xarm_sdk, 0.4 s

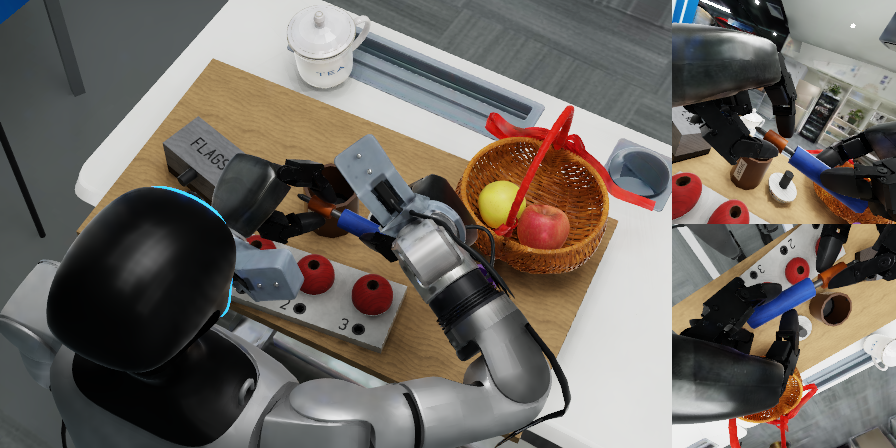R 307 -44 200, -18 54 -82, 98 10 -15, 21, tips 13 73 133, 9 99 126, -39 46 65. L 307 24 204, 57 -53 -63, -72 6 -69, 15, tips 1 -72 122, 5 -99 123, -41 -44 58. Camera -313 -317 1216, 50 26 -83, 46 -89 0
right.set_servo_cartesian([307.3, -43.7, 200.5, -169.4, -33.3, 89.7])
right.set_gripper_position(184)
right.move_thumb(12.8, 72.8, 133.4)
right.move_index(9.2, 98.9, 125.9)
right.move_middle(-39.5, 45.9, 65.0)
left.set_servo_cartesian([306.7, 23.5, 204.1, -132.6, -20.4, -115.1])
left.set_gripper_position(128)
left.move_thumb(0.5, -71.8, 121.9)
left.move_index(5.0, -98.9, 123.1)
left.move_middle(-41.1, -44.2, 58.3)

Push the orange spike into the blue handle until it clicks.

right.set_servo_cartesian([304.7, -36.4, 202.8, -169.1, -34.4, 90.8])
right.set_gripper_position(0)
right.move_thumb(12.8, 72.7, 133.4)
right.move_index(9.2, 98.9, 126.0)
left.set_servo_cartesian([303.5, 15.0, 205.0, -132.7, -20.5, -116.0])
left.set_gripper_position(0)
left.move_thumb(0.6, -71.8, 121.9)
